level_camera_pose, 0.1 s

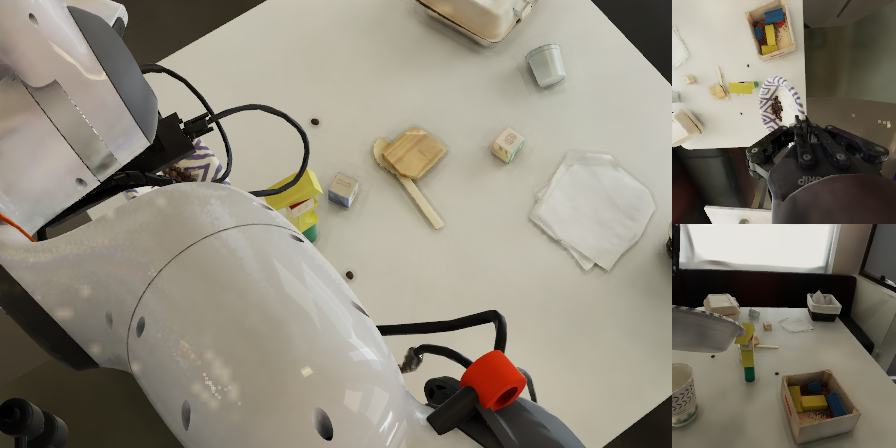R -215 845 391, 8 100 4, -88 9 -47, 9. Camera 1125, 0 93 37, 100 0 0
R446711348508600504412509453009

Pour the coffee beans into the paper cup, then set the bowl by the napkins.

R436715354498600499412497452009
